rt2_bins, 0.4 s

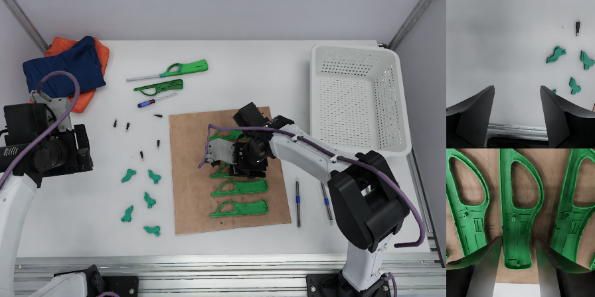R 313 -76 20, -3 33 -94, 100 8 0, 43. L 277 346 151, 48 5 -88, 12 -99 1, 53. Camera 10 10 870, 39 -2 -92, -1 -100 1

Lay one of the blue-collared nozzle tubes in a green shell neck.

0 128 128 136 128 128 128 135 128 128 128 128 128 128 103
